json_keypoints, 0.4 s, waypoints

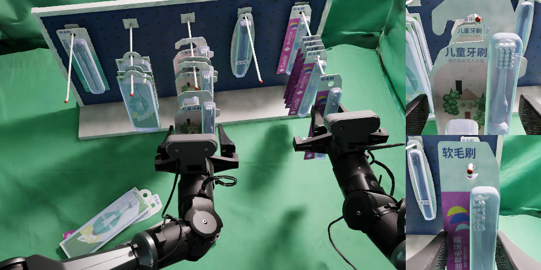R 404 -214 258, 97 10 -24, 11 -99 0, 40. L 369 31 245, 97 3 -23, 3 -100 -1, 83. Camera -8 4 908, 49 2 -87, 0 -100 -2
{"right": {"points": [287.6, -226.7, 286.1, 400.3, -184.4, 257.5, 406.8, -243.9, 257.7]}, "left": {"points": [252.6, 27.4, 272.8, 370.9, -20.4, 244.5, 367.8, 82.7, 245.5]}}

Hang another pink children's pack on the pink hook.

{"right": {"points": [287.4, -226.6, 285.9, 400.7, -189.9, 257.4, 405.9, -238.3, 257.4]}, "left": {"points": [256.5, 26.0, 278.1, 374.4, -16.9, 251.3, 372.5, 73.6, 250.9]}}
